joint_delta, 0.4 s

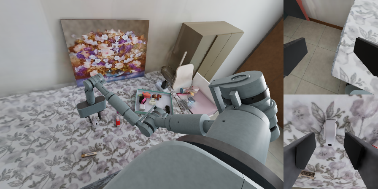R joints 143 -91 -95 -59 3 101 18, 560 -257 69, -1 0 -100, -23 -97 0, 53. L joints -85 -89 105 -118 14 60 -15, 526 399 109, 69 0 -73, 0 -100 0, 88. Base. Head -48 52. Camera 106 -43 862, 37 -56 -74, -72 -67 15

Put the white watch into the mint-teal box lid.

R499498503527497470518499 L500500500500500500500499 E501500
